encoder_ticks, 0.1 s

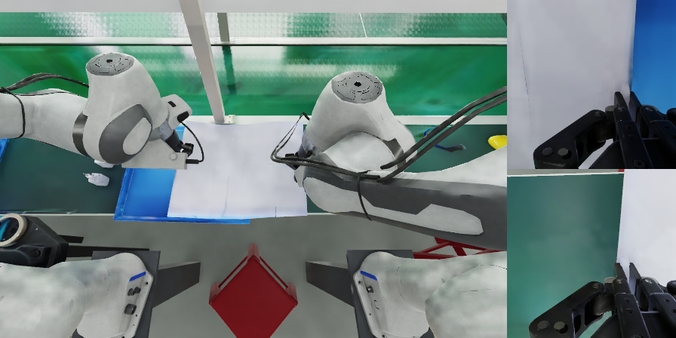R joints 20 -13 20 -160 6 147 34, 295 -147 126, 0 0 -100, 2 100 0, 9. L joints -8 -11 -19 -159 -9 146 -18, 329 227 115, -6 1 -100, 4 100 1, 9. Camera 71 3 713, 36 -1 -93, 0 -100 0
2276,1900,2274,233,2120,3720,2439,9,1955,1925,1837,238,1946,3705,1842,9

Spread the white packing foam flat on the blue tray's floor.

2283,2018,2339,361,2057,3700,2581,0,2002,1850,1913,174,1960,3729,1963,0
